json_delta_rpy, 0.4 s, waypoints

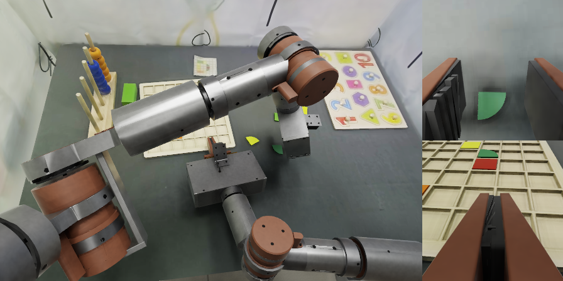R 470 91 28, 92 16 -37, 17 -99 0, 0. L 460 -95 66, -3 -43 -90, -100 4 1, 31. Camera 205 163 564, 46 -12 -88, -8 -99 9

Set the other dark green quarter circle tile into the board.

{"right": {"position": {"x": -0.5, "y": -1.1, "z": -2.0}, "rotation": {"roll": -0.4, "pitch": 0.7, "yaw": 0.0}}, "left": {"position": {"x": 2.1, "y": 0.7, "z": -26.9}, "rotation": {"roll": -0.1, "pitch": -0.3, "yaw": -1.1}}}
